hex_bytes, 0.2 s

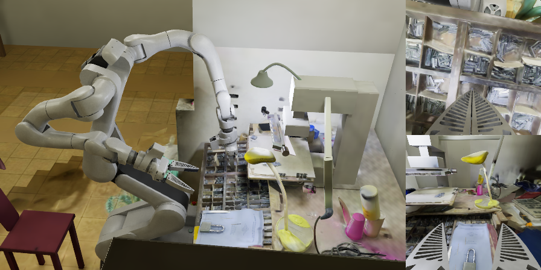R -36 1058 1232, 93 36 -11, -12 0 -99, 119. L 150 1332 1640, 14 99 -2, -9 3 100, 0. Camera 1217, 0 56 83, 100 0 0

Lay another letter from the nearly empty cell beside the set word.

80080080080080080002A7D37EA82180880E994E44
